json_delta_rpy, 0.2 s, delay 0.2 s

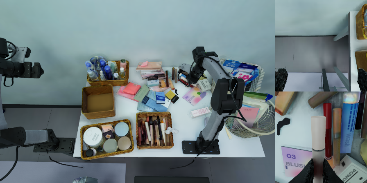R 377 -370 77, 5 3 -100, 80 -60 3, 14. L 275 442 303, 48 -1 -88, 0 -100 1, 94. Camera -153 -43 950, 46 -1 -89, 2 -100 2

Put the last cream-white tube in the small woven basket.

{"right": {"position": {"x": 3.7, "y": -0.4, "z": -17.8}, "rotation": {"roll": -0.2, "pitch": 0.5, "yaw": 0.0}, "grip": 0.08}}
